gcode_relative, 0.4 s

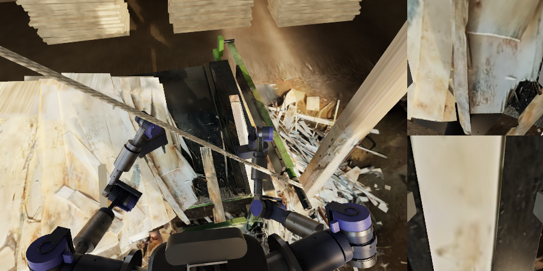R 552 -315 897, 1 -15 -99, 3 -99 15, 90. L 545 215 1072, 0 0 -100, 49 -87 0, 90. Camera -105 6 2148, 57 -4 -82, -9 -100 -2

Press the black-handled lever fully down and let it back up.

T1 G91 G1 X-50.0 Y-2.4 Z54.4 A-14.7 B-4.3 C-3.7 S90.0
